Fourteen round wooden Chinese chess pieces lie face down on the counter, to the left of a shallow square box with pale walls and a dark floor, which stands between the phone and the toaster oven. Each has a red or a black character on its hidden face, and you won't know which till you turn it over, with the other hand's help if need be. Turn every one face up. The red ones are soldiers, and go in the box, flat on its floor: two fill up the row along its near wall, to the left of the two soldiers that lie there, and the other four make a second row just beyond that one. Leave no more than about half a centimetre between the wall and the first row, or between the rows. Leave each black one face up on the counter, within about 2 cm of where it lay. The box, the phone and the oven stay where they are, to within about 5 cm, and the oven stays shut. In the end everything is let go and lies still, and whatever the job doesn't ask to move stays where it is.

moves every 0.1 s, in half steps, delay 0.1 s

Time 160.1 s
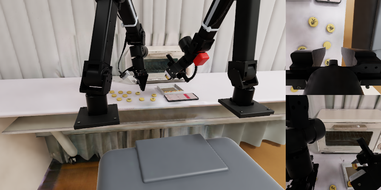C523 R533569462452576544568564464024 L501576434514596477512475404039

R553552519521426401490 L494542521538520518500
R551550517514424405490 L497526525524510509500
R541540511504438425490 L502510524515504501500
R531530503499452444490 L500504517508504501500
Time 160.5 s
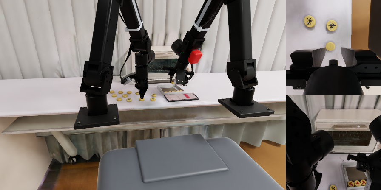C523 R542578466482589541598516509024 L500583435501600494501494400039

R518518498497472469490 L501500515506502500500
R510510495497486484490 L501500513506502500500
R507506494496494492490 L501498513506502500500
R505506493496498494490 L500498513506502500500
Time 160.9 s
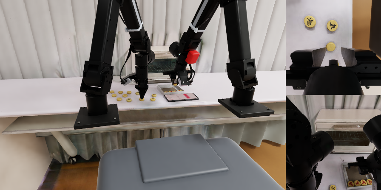C523 R545580467491592539597499525024 L500583435502600495501495400039

R505506493 L499500508
R504506495 L500500506
R504504495 L500498504
R501502496
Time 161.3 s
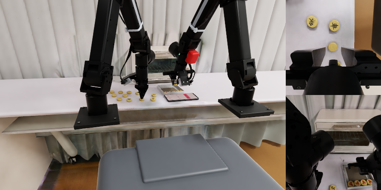C523 R545580467492592538597498525024 L500584437501600497500497400039

hold
hold
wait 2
R500504500 L500508500
R500510500 L500516500
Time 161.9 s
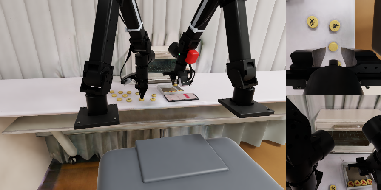C523 R545581467493592538597497525024 L500583437501600498500498400039

R500522500 L500524500
R497530501 L500526500
R498526499501500503508 L500516500
R497516501 L500508500
